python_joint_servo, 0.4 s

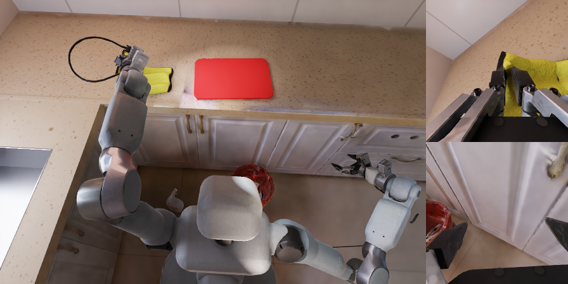R joints -90 27 86 86 26 -33 -78, 420 -559 534, 69 42 -59, 52 -85 0, 101. L joints 64 80 -24 -92 -131 25 -4, 618 420 934, 84 40 -36, 8 -76 -64, 11. Camera -138 31 1602, 50 3 -87, 6 -100 0
right.servo_j([-1.579, 0.478, 1.494, 1.494, 0.449, -0.576, -1.354])
right.gripper.move(0.101)
left.servo_j([1.111, 1.392, -0.421, -1.605, -2.289, 0.440, -0.074])
left.gripper.move(0.011)

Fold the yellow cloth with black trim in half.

left.servo_j([1.128, 1.473, -0.545, -1.699, -2.154, 0.487, -0.250])
left.gripper.move(0.000)
